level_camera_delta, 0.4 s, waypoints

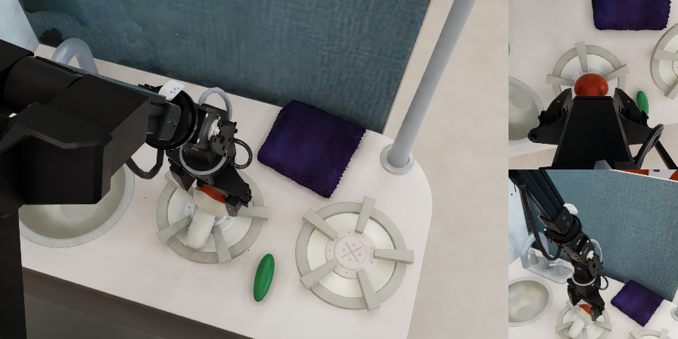R -46 651 290, 4 100 5, 85 -1 -52, 56. Camera 721, 0 90 44, 100 0 0

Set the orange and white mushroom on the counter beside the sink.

R500521503499499500501
